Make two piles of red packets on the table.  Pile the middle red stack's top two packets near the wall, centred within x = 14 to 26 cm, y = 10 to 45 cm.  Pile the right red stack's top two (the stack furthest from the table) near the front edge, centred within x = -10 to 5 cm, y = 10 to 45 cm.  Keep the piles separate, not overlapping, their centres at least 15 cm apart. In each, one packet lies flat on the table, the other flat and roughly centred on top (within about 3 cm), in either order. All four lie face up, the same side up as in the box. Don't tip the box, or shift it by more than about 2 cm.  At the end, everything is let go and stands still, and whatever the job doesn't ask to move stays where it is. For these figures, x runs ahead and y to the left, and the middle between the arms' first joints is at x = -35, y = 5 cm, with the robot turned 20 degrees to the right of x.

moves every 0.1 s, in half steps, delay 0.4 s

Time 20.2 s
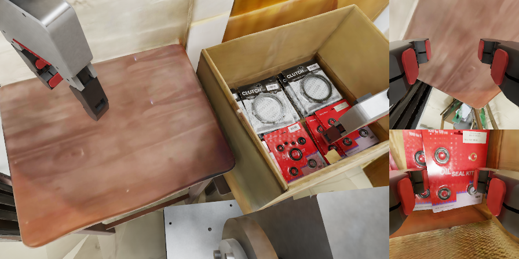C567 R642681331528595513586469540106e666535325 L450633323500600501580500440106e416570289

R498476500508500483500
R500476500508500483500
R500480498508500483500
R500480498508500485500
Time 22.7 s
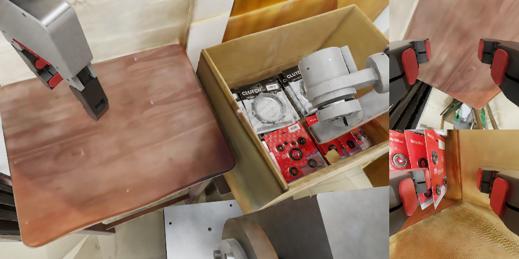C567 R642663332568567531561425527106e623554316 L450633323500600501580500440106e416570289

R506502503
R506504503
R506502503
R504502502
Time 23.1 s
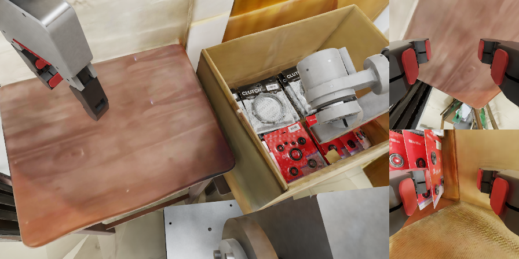C567 R643661332569565532560424526106e623556317 L450633323500600501580500440106e416570289

hold
hold
hold
hold
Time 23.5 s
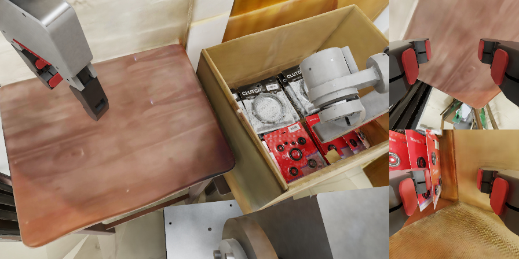C567 R645662333569565532559424527106e624555318 L450633323500600501580500440106e416570289

hold
R498502498498498504500
R496504498495498508500
R494508497495500511500
R494510497492500515500
R492510497492500515500
R490508497494500513500
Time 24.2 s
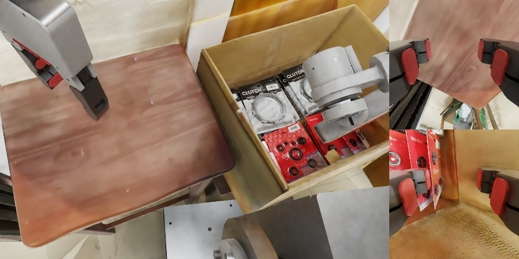C567 R645662332567567531561426528106e626554318 L450633323500600501580500440106e416570289

R491510495495500511500e526468505
R489512495495500511500e522466500
R487514494495500511500
R485516492495500511500
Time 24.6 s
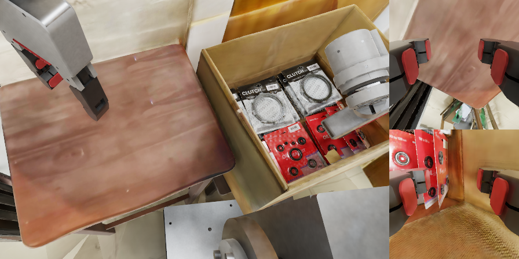C567 R643664332560575528568434531106e634550322 L450633323500600501580500440106e416570289

R489522495497500508500
R494524497e494492495
R498524500e489492493
R498524500
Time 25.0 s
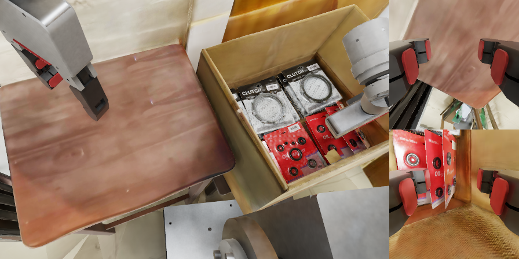C567 R640667330552582524574442534106e638546323 L450633323500600501580500440106e416570289

R502520500
R506516503500500498500
R504510502
R502504500
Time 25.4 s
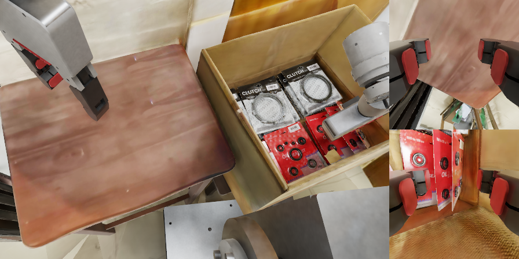C567 R640672330551582524575443534106e639546323 L450633323500600501580500440106e416570289

hold
hold
hold
hold
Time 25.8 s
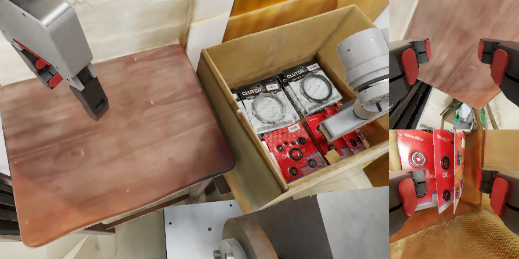C567 R640674330552582524574443534106e638548323 L450633323500600501580500440106e416570289

R502506502500502498481
R504510502498502496481
R506514503498504496482
R508516503498506496486
R508512505500508498492
R508510505500510500479
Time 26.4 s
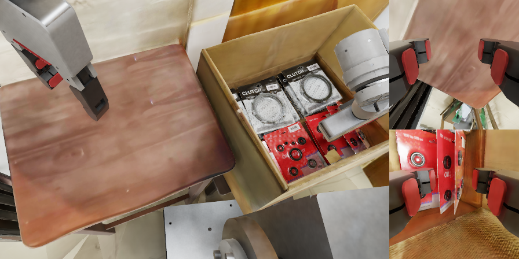C567 R641676331553581524574442533084e637549323 L450633323500600501580500440106e416570289

R509508507500512502482
R509508509500514504486
R507506509500512504486
R507504509502510504487
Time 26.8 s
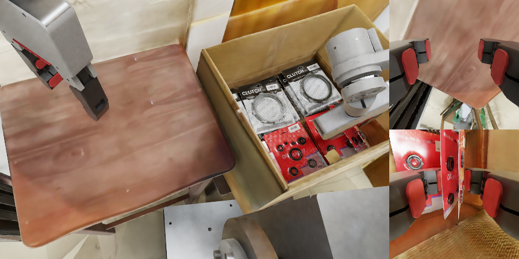C567 R642679332556581521575441529044e637552324 L450633323500600501580500440106e416570289

R503504508500506502496
R499502510500504502491
R497500508500502500496
R497500506
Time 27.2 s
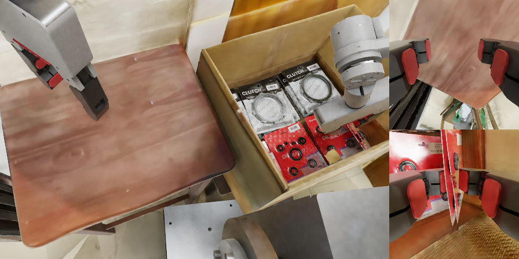C567 R644680334555582516578442523018e639553325 L450633323500600501580500440106e416570289

hold
hold
hold
hold
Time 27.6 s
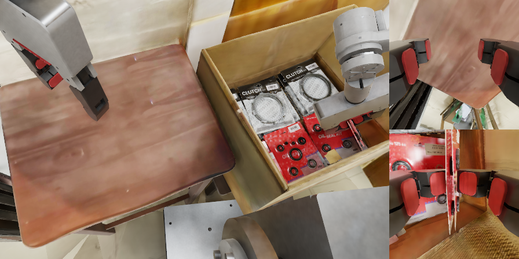C567 R644680335556582514579443520002e641553325 L450633323500600501580500440106e416570289

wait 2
R497500506
R495500509
R493496509 L502498500e485480488
R491494509 L504496500500502498500e481476486
R480478502 L514480500505506492500
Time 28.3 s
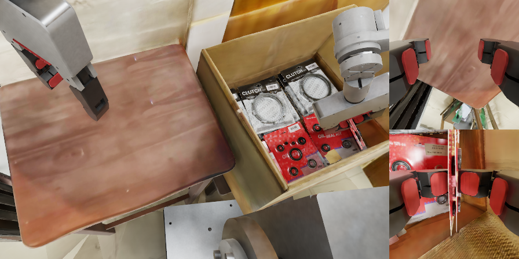C567 R644680336556582514579443520002e640553325 L450633323500600501580500440106e415570289

R470462497 L526466499507510489500
R468450498500500504499 L538452498510516483500
R468444496e492444483 L549440497513520477500
R468432500498504514499e518420484 L559430498515522473500
